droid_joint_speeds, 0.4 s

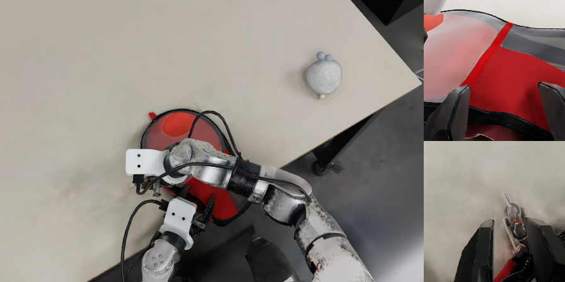R joints -53 -19 39 24 20 50 37, 359 8 28, 29 58 -76, 87 -48 -4, 21. L joints -11 14 -35 -9 -12 30 -20, 273 -74 36, 49 -80 -36, -84 -54 4, 50. Camera 110 3 844, 29 -18 -94, -54 -84 0

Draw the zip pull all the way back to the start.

[-0.02, -0.01, 0.01, -0.03, 0.02, 0.04, 0.01, 0.73, -0.01, 0.01, 0.01, -0.05, -0.01, 0.06, 0.00, 0.38]
